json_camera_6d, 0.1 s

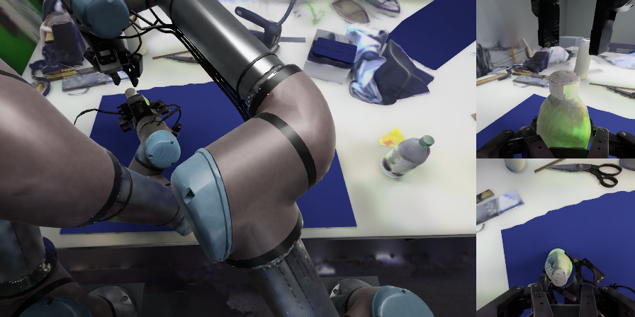R -305 -211 690, -2 45 89, 99 14 -5, 46. L -311 -160 798, -47 -47 75, 85 -46 25, 67. Camera 745, 2 -45 -89
{"right": {"position": [-0.305, -0.211, 0.690], "rotation": [0.152, -0.881, 0.448, 0.988, 0.144, -0.052], "gripper": 0.046}, "left": {"position": [-0.311, -0.160, 0.798], "rotation": [-0.229, -0.752, -0.618, 0.851, -0.463, 0.247], "gripper": 0.067}}

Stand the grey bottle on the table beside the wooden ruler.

{"right": {"position": [-0.305, -0.217, 0.680], "rotation": [0.152, -0.881, 0.449, 0.988, 0.143, -0.053], "gripper": 0.086}, "left": {"position": [-0.311, -0.162, 0.795], "rotation": [-0.229, -0.752, -0.618, 0.851, -0.462, 0.248], "gripper": 0.050}}
